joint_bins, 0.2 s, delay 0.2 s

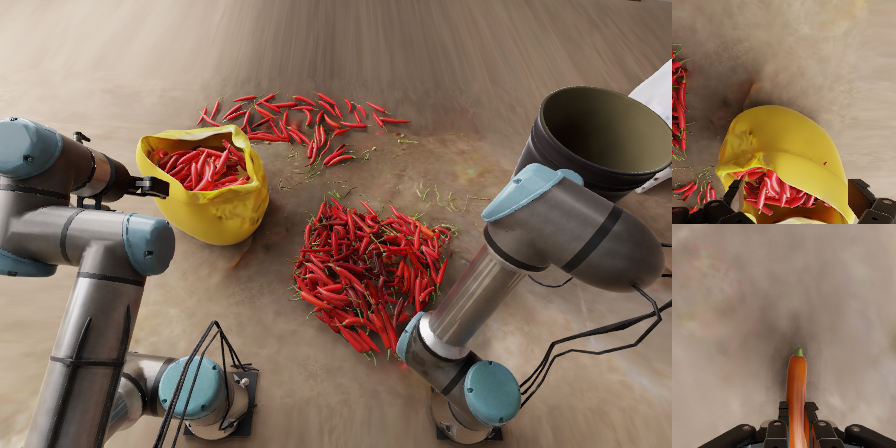R joints 47 -72 118 -135 -90 -89, 461 -541 27, 0 1 -100, -73 69 1, 15. L joints 84 -131 113 -101 -87 -5, 321 417 422, 48 0 -88, 0 100 0, 87. Camera -157 36 1031, 56 -2 -83, 1 -100 3

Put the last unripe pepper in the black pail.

128 118 117 149 128 128 44 128 128 128 128 128 128 254
